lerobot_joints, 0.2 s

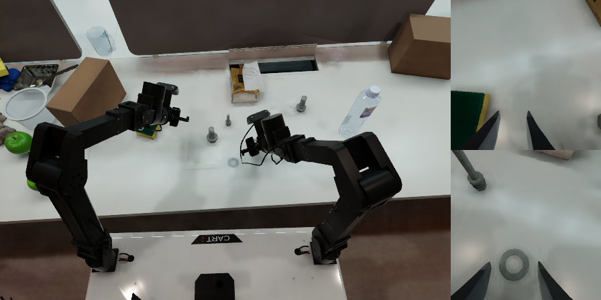R joints 23 93 42 3 2 0, 364 -152 29, 59 24 -77, 37 -93 0, 49. L joints -21 105 70 -14 -4 -2, 450 140 77, 59 -17 -79, -29 -96 -1, 27. Camera -130 -44 832, 50 0 -87, -3 -100 -2
{"right_j1.pos": 22.8, "right_j2.pos": 93.3, "right_j3.pos": 42.3, "right_j4.pos": 3.4, "right_j5.pos": 1.8, "right_j6.pos": 0.3, "right_grip.pos": 55, "left_j1.pos": -21.2, "left_j2.pos": 104.5, "left_j3.pos": 70.4, "left_j4.pos": -14.4, "left_j5.pos": -3.8, "left_j6.pos": -2.2, "left_grip.pos": 31}

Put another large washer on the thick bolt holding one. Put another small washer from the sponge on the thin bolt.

{"right_j1.pos": 22.9, "right_j2.pos": 93.6, "right_j3.pos": 41.6, "right_j4.pos": 5.5, "right_j5.pos": 1.7, "right_j6.pos": 0.1, "right_grip.pos": 55, "left_j1.pos": -16.4, "left_j2.pos": 102.1, "left_j3.pos": 65.6, "left_j4.pos": -9.6, "left_j5.pos": -2.4, "left_j6.pos": -0.9, "left_grip.pos": 31}
